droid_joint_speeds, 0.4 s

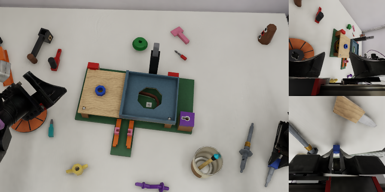R joints -26 98 57 -56 0 1, 197 -398 20, -11 6 -99, -46 -89 0, 22. L joints 7 76 33 14 29 -37, 356 245 113, 81 -40 -44, 5 -69 72, 91. Camera -12 22 863, 44 -4 -90, -1 -100 4

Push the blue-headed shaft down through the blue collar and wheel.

[0.22, -0.06, 0.43, -0.36, 0.16, 0.09, 1.00, 0.00, 0.00, 0.00, 0.00, 0.00, 0.00, 0.00]
